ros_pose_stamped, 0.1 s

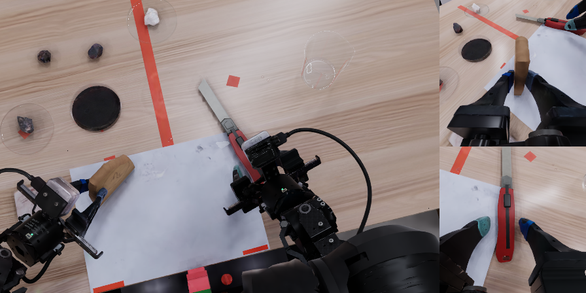R 228 -131 24, 67 18 -72, 27 -96 1, 47. L 240 119 60, 51 -71 -49, -81 -58 0, 16. Camera 43 -29 912, 24 -6 -97, -24 -97 0
right_pose: {position: {x: 0.2284, y: -0.1313, z: 0.0236}, orientation: {x: -0.919, y: -0.127, z: -0.371, w: 0.048}}
right_gripper: {position: 0.0465}
left_pose: {position: {x: 0.2403, y: 0.1186, z: 0.0598}, orientation: {x: 0.767, y: -0.393, z: 0.451, w: 0.232}}
left_gripper: {position: 0.0159}

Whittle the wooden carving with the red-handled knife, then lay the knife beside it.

right_pose: {position: {x: 0.2385, y: -0.1291, z: 0.0137}, orientation: {x: -0.918, y: -0.127, z: -0.372, w: 0.049}}
right_gripper: {position: 0.0462}
left_pose: {position: {x: 0.2396, y: 0.1184, z: 0.0569}, orientation: {x: 0.773, y: -0.396, z: 0.441, w: 0.228}}
left_gripper: {position: 0.0000}
